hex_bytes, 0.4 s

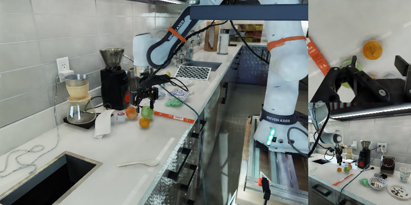R -45 401 933, 1 100 0, -81 1 -59, 76. Camera 491, 0 36 93, 100 0 0

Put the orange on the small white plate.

7F3808A9580080080022D
